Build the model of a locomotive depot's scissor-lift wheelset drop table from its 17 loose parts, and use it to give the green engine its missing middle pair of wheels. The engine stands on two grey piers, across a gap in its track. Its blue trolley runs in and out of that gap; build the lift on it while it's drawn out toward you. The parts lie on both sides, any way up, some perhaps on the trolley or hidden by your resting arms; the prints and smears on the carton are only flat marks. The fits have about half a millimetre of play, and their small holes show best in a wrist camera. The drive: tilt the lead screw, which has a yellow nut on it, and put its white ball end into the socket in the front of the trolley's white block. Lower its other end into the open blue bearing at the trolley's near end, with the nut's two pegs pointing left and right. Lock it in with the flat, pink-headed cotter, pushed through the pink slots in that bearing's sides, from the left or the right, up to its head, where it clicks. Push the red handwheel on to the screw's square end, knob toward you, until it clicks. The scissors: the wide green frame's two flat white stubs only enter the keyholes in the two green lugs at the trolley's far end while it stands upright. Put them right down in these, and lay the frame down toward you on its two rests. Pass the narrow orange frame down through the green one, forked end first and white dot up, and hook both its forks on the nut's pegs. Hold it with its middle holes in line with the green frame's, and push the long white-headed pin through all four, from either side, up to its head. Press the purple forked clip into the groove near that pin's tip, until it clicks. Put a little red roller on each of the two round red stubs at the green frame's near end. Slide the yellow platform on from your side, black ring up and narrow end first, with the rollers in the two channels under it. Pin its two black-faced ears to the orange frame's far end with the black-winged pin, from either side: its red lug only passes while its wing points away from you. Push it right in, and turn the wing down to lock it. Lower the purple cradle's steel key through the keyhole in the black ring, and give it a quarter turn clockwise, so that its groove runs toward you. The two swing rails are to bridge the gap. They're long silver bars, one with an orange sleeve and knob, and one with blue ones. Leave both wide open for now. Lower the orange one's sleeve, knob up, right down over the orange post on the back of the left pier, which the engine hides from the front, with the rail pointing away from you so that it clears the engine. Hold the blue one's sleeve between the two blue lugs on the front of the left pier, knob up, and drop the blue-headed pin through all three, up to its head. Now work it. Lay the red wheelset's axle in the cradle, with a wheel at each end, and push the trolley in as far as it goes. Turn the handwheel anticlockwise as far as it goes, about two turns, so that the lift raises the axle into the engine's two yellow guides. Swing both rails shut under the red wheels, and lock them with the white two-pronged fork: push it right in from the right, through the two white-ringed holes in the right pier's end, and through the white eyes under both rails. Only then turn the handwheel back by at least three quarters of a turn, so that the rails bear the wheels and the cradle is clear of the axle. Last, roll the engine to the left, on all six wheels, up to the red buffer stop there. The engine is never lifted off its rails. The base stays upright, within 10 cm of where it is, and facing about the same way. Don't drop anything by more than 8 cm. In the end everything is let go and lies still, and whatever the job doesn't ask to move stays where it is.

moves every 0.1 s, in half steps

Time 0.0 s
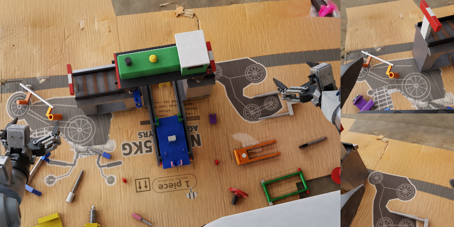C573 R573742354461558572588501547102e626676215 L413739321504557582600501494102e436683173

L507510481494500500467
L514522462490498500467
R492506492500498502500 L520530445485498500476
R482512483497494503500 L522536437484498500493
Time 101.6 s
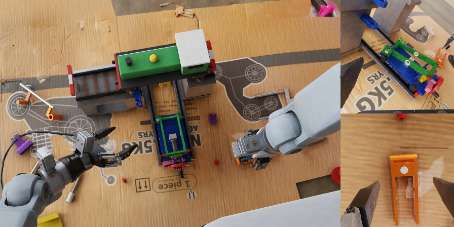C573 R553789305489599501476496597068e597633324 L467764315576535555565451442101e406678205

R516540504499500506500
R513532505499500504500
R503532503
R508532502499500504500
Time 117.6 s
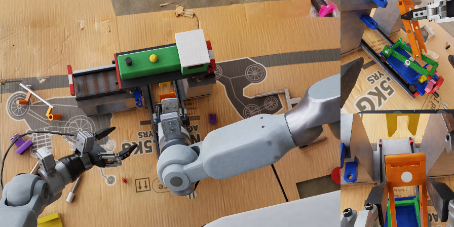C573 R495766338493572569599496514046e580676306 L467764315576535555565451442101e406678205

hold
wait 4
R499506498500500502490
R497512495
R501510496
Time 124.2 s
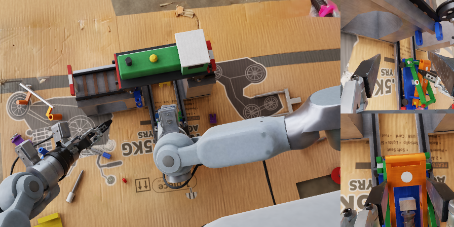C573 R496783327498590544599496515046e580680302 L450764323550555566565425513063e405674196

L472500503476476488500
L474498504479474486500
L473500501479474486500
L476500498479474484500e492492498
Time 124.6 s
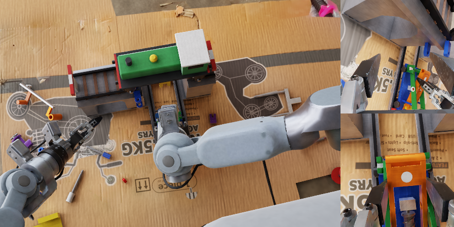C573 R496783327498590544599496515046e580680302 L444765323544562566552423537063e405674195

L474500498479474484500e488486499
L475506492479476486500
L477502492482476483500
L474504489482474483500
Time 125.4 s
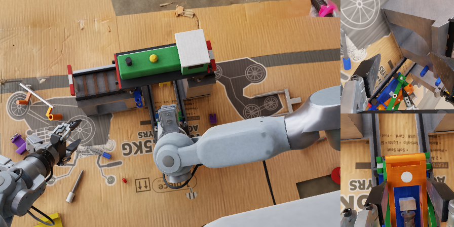C573 R496783327498590544599496515046e580680302 L433767318536569562511430571063e404671191

L481512470485474480500
L476508473486472480500
L473514466486472480500
L476514463486472480500
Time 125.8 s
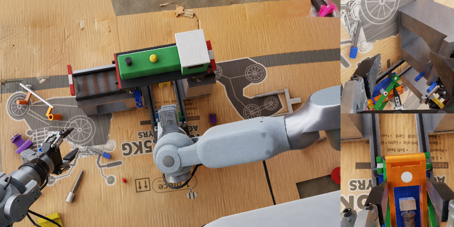C573 R496783327498590544599496515046e580680302 L429769312535570563486438577063e405670187

L475516459486470480500
L478516457486472480500
L479516453486472480500e546518458
L477516453486470482500e557526453
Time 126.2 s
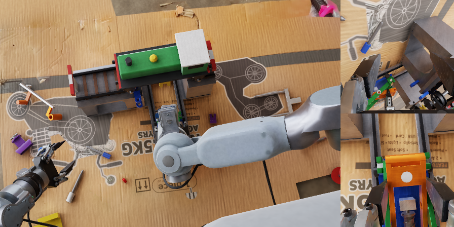C573 R496783327498590544599496515046e580680302 L425772304532571562462450578063e410671180

L475516450485468480500
L475514450486472482500
L476516447486472482500e555516462
L482520440484470482500e570524460
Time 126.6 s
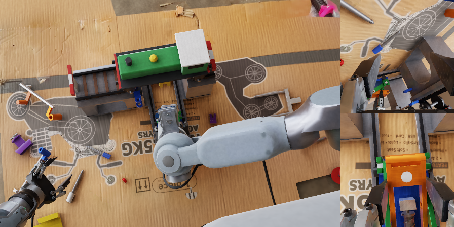C573 R496783327498590544599496515046e580680302 L421775293530574561440465572063e420673173

L478518441484468482500
L476516440484470482500
L479518437484470482500e590534477
L478518439485470484500e584530484
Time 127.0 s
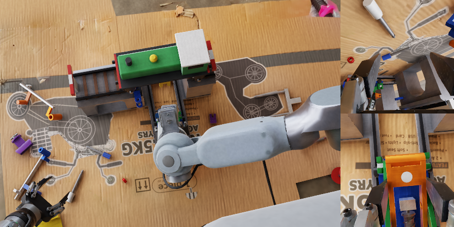C573 R496783327498590544599496515046e580680302 L418779281528577557423482561063e435678167

L481510462492480490500
L483508469494486492500
L488510466492486492500e547520502
L490512465490484491500e558524506
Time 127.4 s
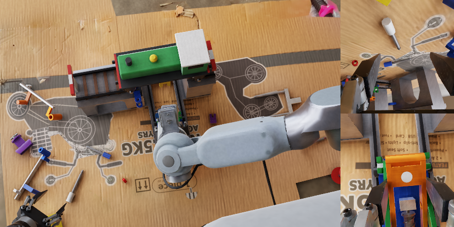C573 R496783327498590544599496515046e580680302 L416782273527579555416491553063e443681166

L491506477494484492500
L488500489497492497500
L495502488497494497500e537520516
L496504484497494495500e548528520
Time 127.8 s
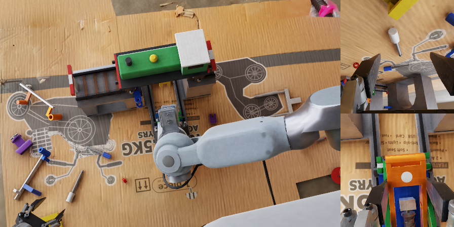C573 R496783327498590544599496515046e580680302 L415783269526580554413496549063e450684168

L494502492499492496500
L488502491499492498500
L495504488497492495500e531516518
L497504487497494495500e536520521
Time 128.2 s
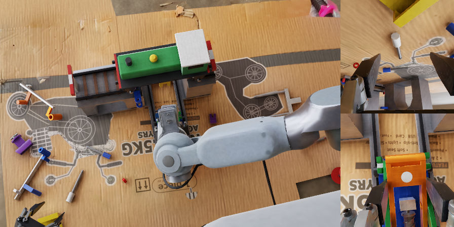C573 R496783327498590544599496515046e580680302 L414783267526581553410500545063e456687170

L494500499
L494498500
hold
hold
hold
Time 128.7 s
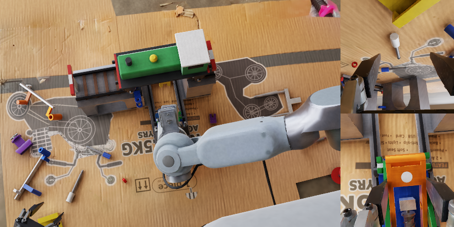C573 R496783327498590544599496515046e580680302 L413783267526580554410500543063e458688172

L503506503498498501475
L507510506495498503475
L510508511496498501483
L510506511498498501495e513510514
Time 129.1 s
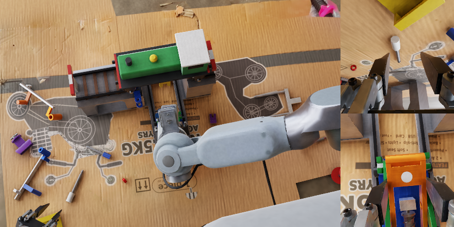C573 R496783327498590544599496515046e580680302 L414785267524582551409500542039e459689172

L508508508496498501500e515510514
L508508508
L505506512498498501500
L508510508495498503500
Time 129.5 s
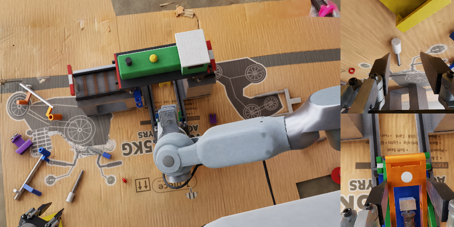C573 R496783327498590544599496515046e580680302 L415787268522584549409500540038e461690174

L510508509
L510508511498500501500
L510510509496498501500
L510508509496498501500e491496496
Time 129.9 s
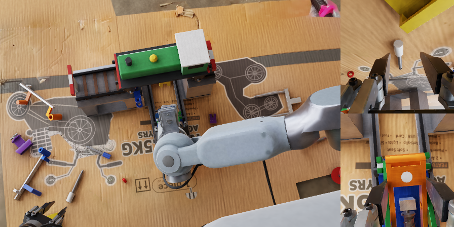C573 R496783327498590544599496515046e580680302 L417789269521586547408501539038e462691175

L508508510496498501500e487496495
L509510506
L509510504496500501500
L509510506
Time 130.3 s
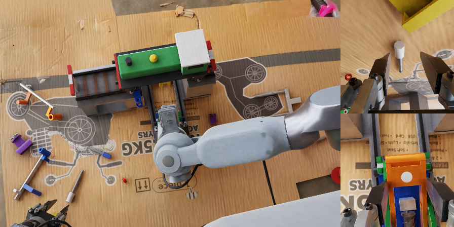C573 R496783327498590544599496515046e580680302 L418791270519587545408501539038e460691175

L510510509498498501500
L508510508e489496495
L509510506496500501500e484496496
L508514502493500502500
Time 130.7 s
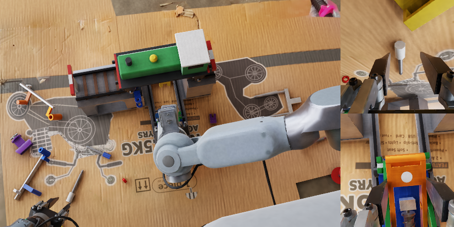C573 R496783327498590544599496515046e580680302 L419793272518589543407501537038e459691175

L509512504
L510510509
L507512506498500501500
L507512506e488498499
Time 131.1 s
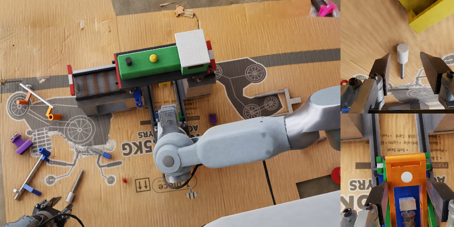C573 R496783327498590544599496515046e580680302 L420795273517589542407500537038e459692176

L508512508e485498500
L505514503498500500500
L508514502
L504512507
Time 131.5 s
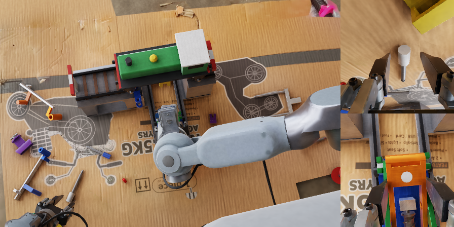C573 R496783327498590544599496515046e580680302 L420797274517590541407501537038e458692177

L504512507
L505508505
L503504503
hold
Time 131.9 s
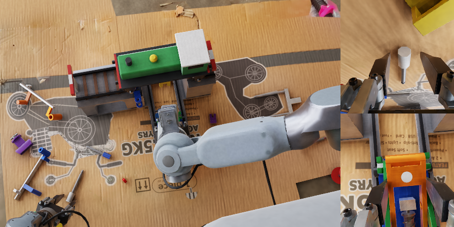C573 R496783327498590544599496515046e580680302 L421798274517590541407501536038e457692178

hold
L502502500500500500462
L502502500500500500462
L502500499500500500474
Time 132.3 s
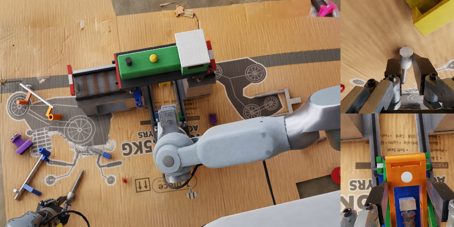C573 R496783327498590544599496515046e580680302 L421798274517590541407501536015e457692178

L502500500500500500487
L502500500500500500487
L500500500500500500487
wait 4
L502480500498502500490
L506460500498504500490
L522454520497518495490
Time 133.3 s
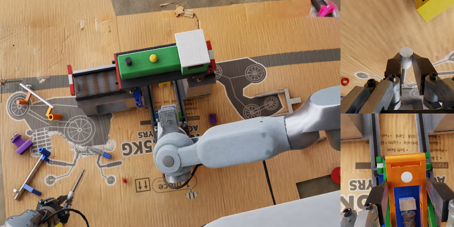C573 R496783327498590544599496515046e580680302 L423794274520590539408503539015e456692177

L539462534494528492490
L524478535497520495490
L530486538497520495490
L544490538492528492490
